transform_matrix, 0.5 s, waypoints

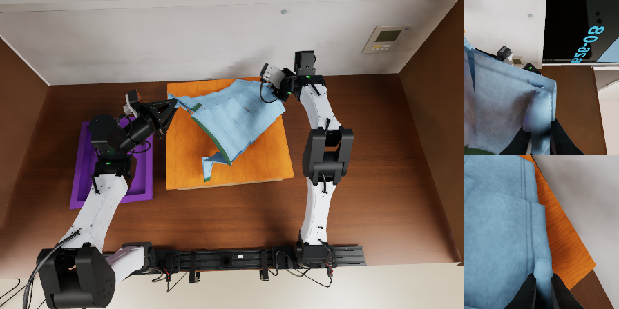R 596 -183 159, 58 46 -67, 80 -46 37, 12. L 380 123 356, 67 -75 3, -1 3 100, 13. Camera -33 -29 918, 42 0 -91, -3 -100 -1
right matrix: 0.139 0.804 0.578 0.596 0.756 -0.463 0.463 -0.183 0.640 0.372 -0.672 0.159; gripper: 0.012
left matrix: 0.746 -0.013 0.666 0.380 0.666 0.029 -0.745 0.123 -0.010 0.999 0.031 0.356; gripper: 0.013

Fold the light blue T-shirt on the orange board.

right matrix: 0.157 0.781 0.604 0.611 0.745 -0.496 0.447 -0.217 0.648 0.380 -0.660 0.145; gripper: 0.000
left matrix: 0.778 0.068 0.624 0.390 0.627 -0.047 -0.777 0.133 -0.024 0.997 -0.080 0.306; gripper: 0.000
